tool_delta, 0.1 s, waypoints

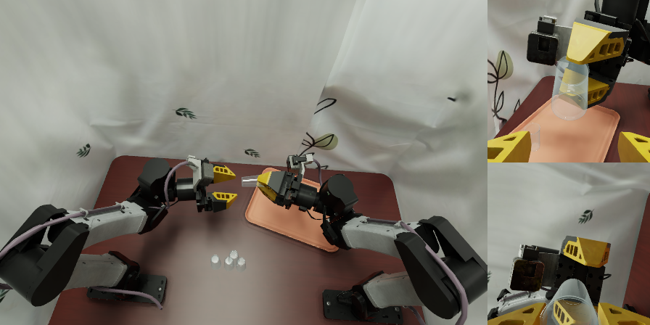R 57 643 370, -94 -6 33, 0 98 18, 30. L -19 655 362, 99 3 10, 10 -3 -99, 52. Camera 871, 1 83 55, 100 -2 0

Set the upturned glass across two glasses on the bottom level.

R500500500499499500498 L513497503499502502501
